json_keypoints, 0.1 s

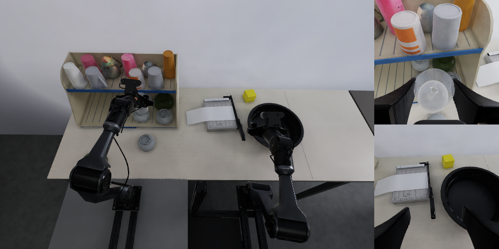R 261 -322 281, 76 -2 -65, -2 -100 0, 80. L 390 233 315, 75 -8 -66, -16 -99 -6, 53. Camera -181 33 1017, 52 -2 -86, -1 -100 2
{"right": {"points": [169.4, -320.2, 358.4, 261.7, -272.4, 280.4, 259.7, -372.2, 280.7]}, "left": {"points": [300.9, 243.2, 394.5, 384.7, 197.4, 313.2, 396.2, 269.5, 317.3]}}

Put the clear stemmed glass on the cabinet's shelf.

{"right": {"points": [169.5, -320.2, 358.6, 261.7, -272.0, 280.4, 259.7, -372.6, 280.7]}, "left": {"points": [317.2, 269.7, 415.4, 404.5, 251.2, 333.7, 407.0, 282.7, 335.3]}}
